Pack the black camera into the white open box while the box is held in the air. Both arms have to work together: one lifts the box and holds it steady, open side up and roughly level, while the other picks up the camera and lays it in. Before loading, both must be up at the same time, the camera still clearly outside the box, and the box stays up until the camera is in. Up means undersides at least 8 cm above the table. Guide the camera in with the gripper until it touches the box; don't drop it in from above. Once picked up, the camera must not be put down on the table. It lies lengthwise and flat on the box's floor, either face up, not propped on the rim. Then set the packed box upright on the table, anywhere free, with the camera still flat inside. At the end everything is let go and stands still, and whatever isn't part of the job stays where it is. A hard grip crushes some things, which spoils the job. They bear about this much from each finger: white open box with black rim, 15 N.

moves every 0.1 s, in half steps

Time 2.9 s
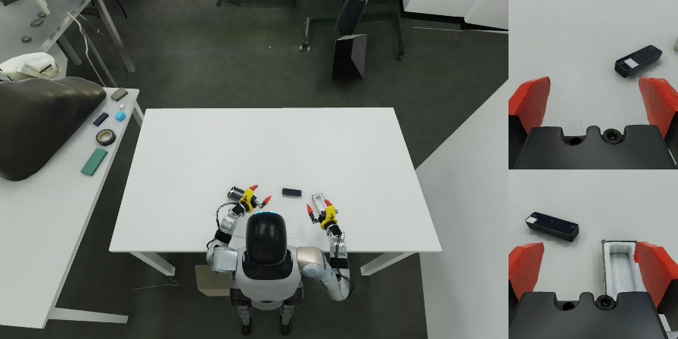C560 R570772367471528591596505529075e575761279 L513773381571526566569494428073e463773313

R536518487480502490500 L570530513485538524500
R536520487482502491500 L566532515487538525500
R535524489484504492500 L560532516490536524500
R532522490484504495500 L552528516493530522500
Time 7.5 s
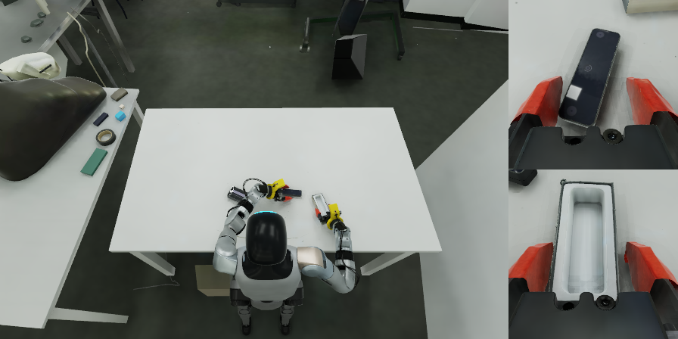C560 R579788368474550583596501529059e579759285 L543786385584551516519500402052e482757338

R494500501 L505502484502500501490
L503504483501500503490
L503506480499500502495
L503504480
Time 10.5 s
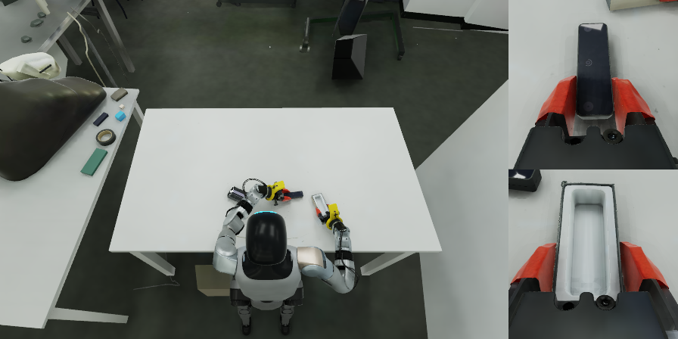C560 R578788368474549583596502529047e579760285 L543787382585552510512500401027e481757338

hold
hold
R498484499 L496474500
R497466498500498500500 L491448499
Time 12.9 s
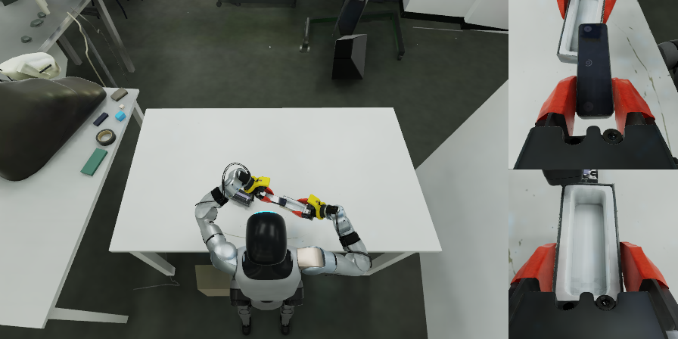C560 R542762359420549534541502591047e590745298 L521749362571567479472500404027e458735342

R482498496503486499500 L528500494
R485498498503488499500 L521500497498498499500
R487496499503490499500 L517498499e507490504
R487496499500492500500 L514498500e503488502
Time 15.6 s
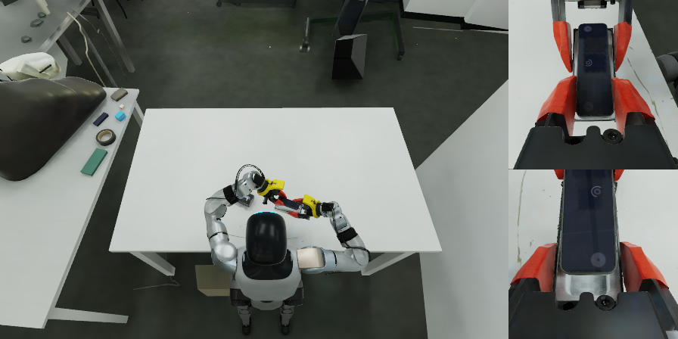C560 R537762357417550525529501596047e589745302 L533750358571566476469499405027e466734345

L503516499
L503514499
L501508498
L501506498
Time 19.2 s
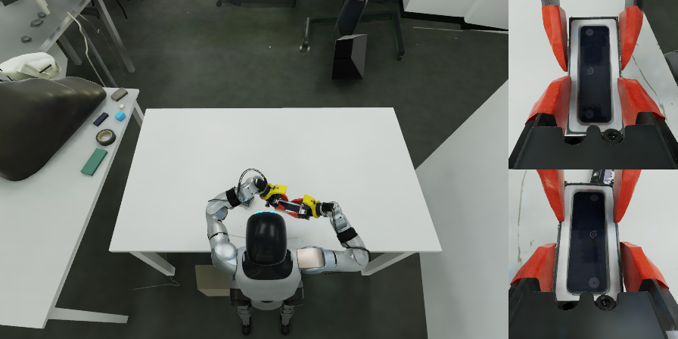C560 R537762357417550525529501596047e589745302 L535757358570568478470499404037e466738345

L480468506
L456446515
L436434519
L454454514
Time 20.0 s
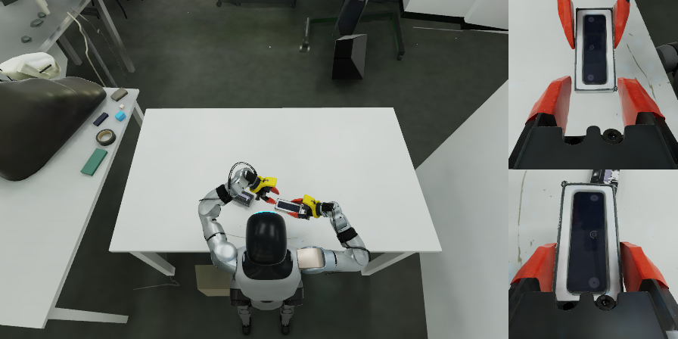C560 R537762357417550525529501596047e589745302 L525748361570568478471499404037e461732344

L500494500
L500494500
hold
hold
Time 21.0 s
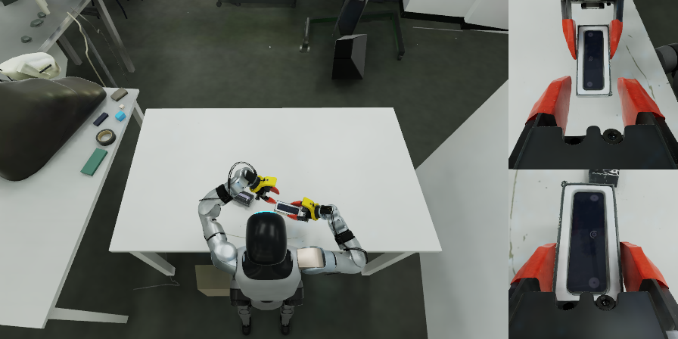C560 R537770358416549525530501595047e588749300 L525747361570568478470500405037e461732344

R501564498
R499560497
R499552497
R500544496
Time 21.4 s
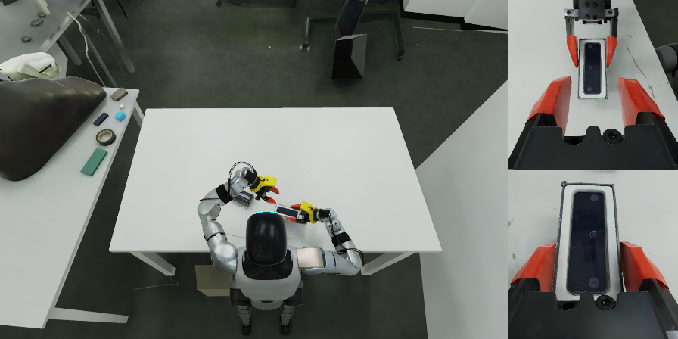C560 R537779358417549526530501595047e586753299 L525747361570568478470500405037e461732344

R500540496
R499534494499498497500
R498528496
R498522496
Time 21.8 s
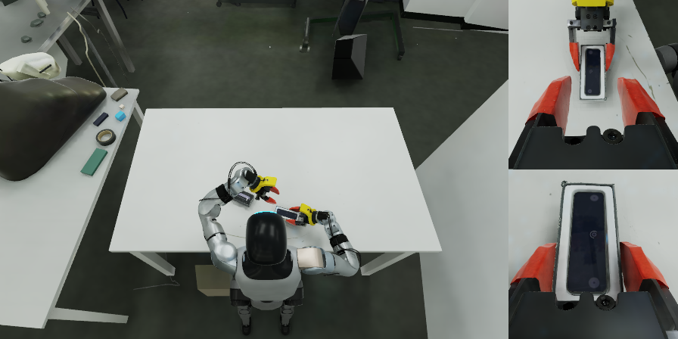C560 R537785358417550526530502595047e584755299 L525747361570568478470500405037e461732344

R498516496
R498514496
R498516496
R498518496
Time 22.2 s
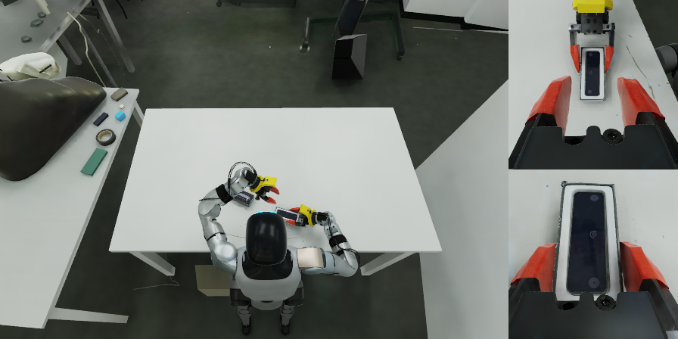C560 R537787358417550526531502595047e583756299 L525747361570568478470500405037e461732344

R496512495
R496506495
R496502495
R496502495
R498502496
R498502496
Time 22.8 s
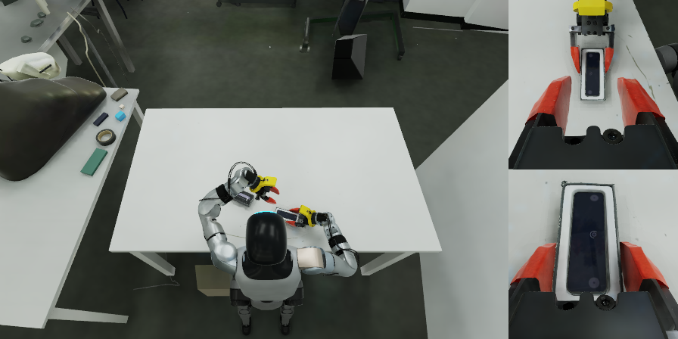C560 R537788358417549526530501595047e583757299 L525747361570568478470500405037e461732344

R498502496
R498502496
R498502496
hold
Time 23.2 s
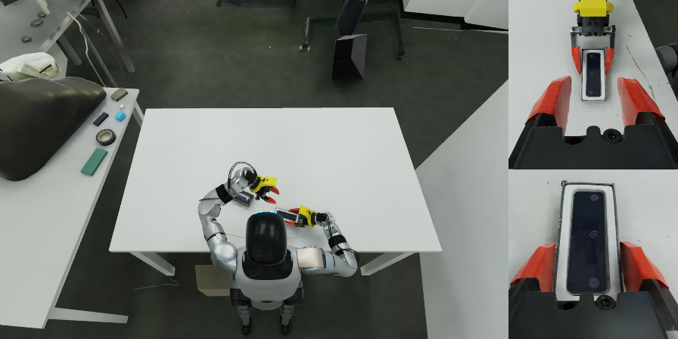C560 R537788358417550525529501596047e583757299 L525747361570568478470500405037e461732344

hold
R500502500498500499521
R500502500498500499521
R501498503500500500512
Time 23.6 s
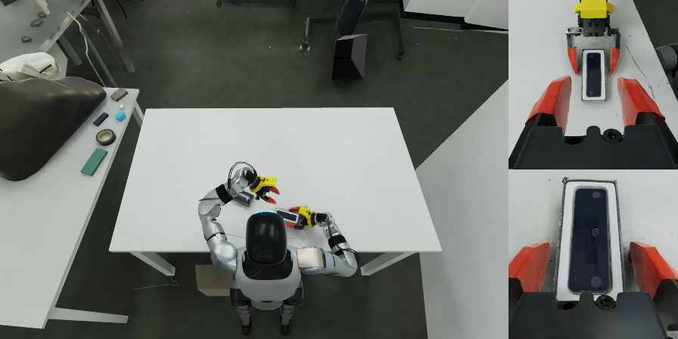C560 R537789357417550524529502596066e583757299 L525747361570568478470500405037e461732344

R501496503
hold
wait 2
R510476499
R519456496
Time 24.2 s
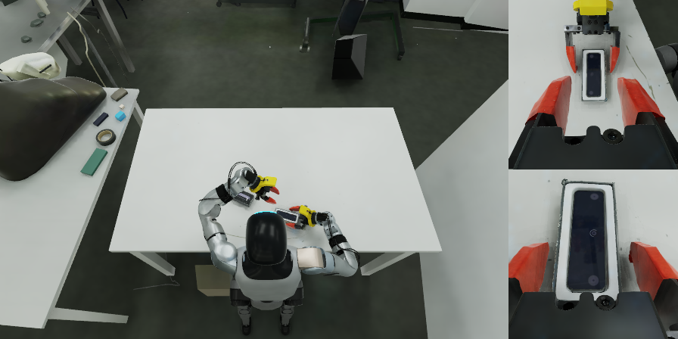C560 R538787357418551525529500596066e584755298 L525747361570568478470500405037e461732344

R539428487
R552414481
R538436488
R513464498
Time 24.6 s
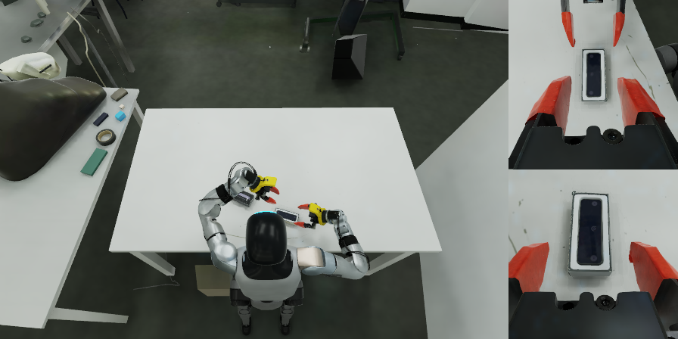C560 R545776355418551524529501596066e588748295 L525747361570568478470500405037e461732344

R501488503
hold
hold
hold
hold
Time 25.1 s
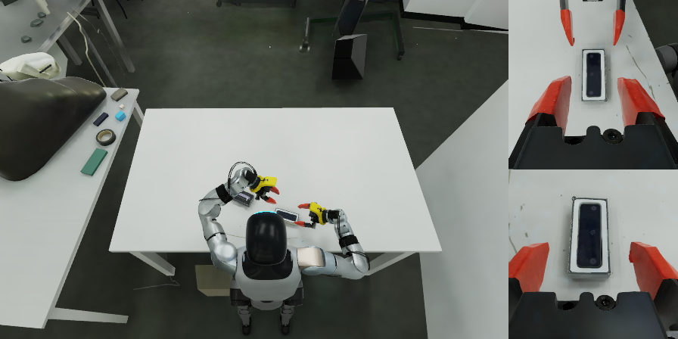C560 R545775355417550525529501596066e588748295 L525747361570568478470500405037e461732344

hold
hold
hold
hold
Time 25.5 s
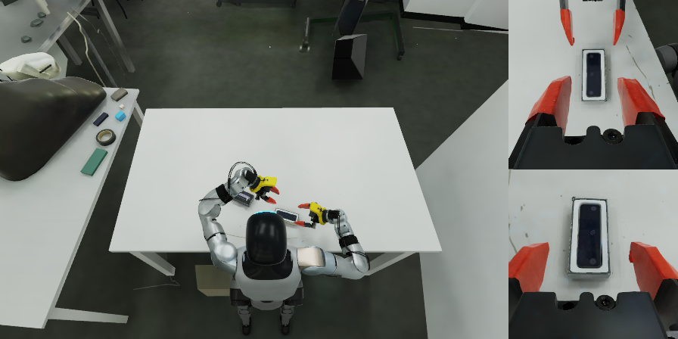C560 R545775355417550525529501596066e588748295 L525747361570568478470500405037e461732344

hold
hold
hold
hold
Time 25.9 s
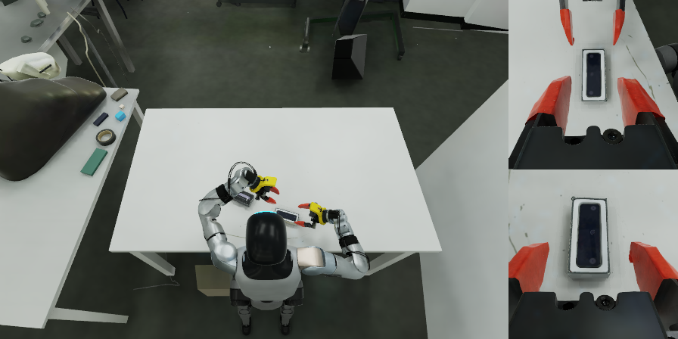C560 R545775355417550525529501596066e588748295 L525747361570568478470500405037e461732344

hold
hold
hold
hold
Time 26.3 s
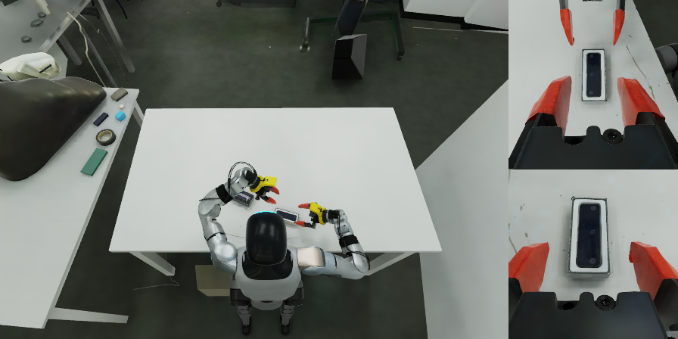C560 R545775355417550525529501596066e588748295 L525747361570568478470500405037e461732344

done
